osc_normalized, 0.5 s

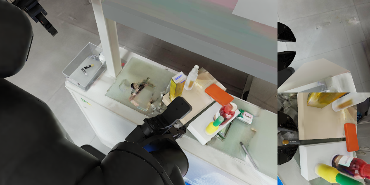R 315 -255 46, 60 -29 -74, -44 -90 0, 28. L 407 389 126, 23 2 -97, -27 -96 -8, 20. Camera 35 -246 706, 43 24 -87, 49 -87 0

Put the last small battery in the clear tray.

[0.004, -0.051, -0.014, -0.011, 0.007, -0.047, 0.46, 0.000, 0.000, 0.000, 0.000, 0.000, 0.000, 0.63]
